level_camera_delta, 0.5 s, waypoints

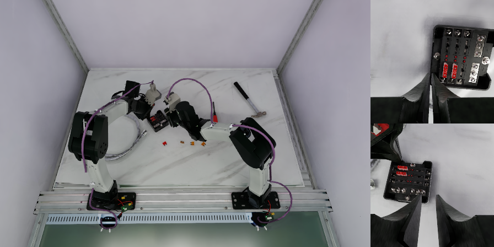R -70 857 546, -61 40 68, 75 0 67, 22. L -178 904 576, 43 81 40, 66 3 -75, 4. Camera 945, 1 86 50, 100 -1 0

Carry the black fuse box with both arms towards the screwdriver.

R472519531505511504499 L501502493497499499496
